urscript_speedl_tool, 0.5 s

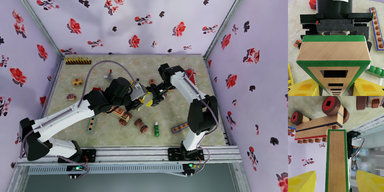R 23 725 372, -76 57 -32, 44 9 -89, 47. L -5 670 354, 68 64 37, 42 8 -91, 31. Camera 912, 2 88 48, 100 -2 0

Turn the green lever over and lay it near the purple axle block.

speedl(in_tool([0.000, -0.001, -0.001, 0.01, 0.00, 0.00]), a=5) # right
rq_move(124) # right
speedl(in_tool([0.000, 0.000, 0.000, 0.00, 0.00, 0.00]), a=5) # left
rq_move(255) # left
